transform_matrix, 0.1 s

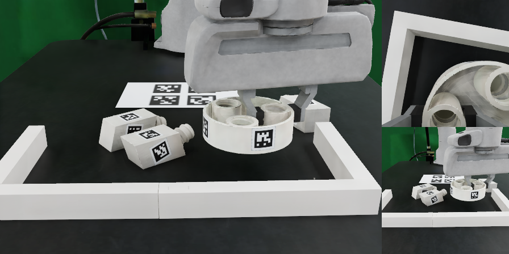R 583 57 67, 0 0 -100, 15 -99 0, 33. Camera 1064 -59 257, -92 4 -39, 5 100 -1
matrix: 0.988 0.154 0.000 0.583 0.154 -0.988 0.000 0.057 0.000 -0.001 -1.000 0.067; gripper: 0.033

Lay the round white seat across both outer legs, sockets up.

matrix: 0.988 0.155 -0.004 0.581 0.154 -0.988 -0.003 0.056 -0.005 0.002 -1.000 0.076; gripper: 0.026
